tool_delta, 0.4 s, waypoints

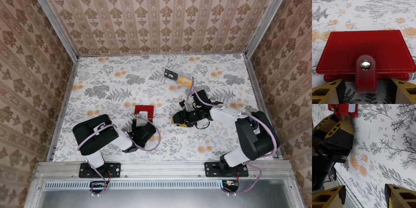R 75 884 383, -78 62 -6, 62 78 10, 45. L -101 939 428, 4 47 88, 100 2 -5, 49. Camera 954, -3 87 49, 100 3 0

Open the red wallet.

R500500500500500500499 L504501505500500500497
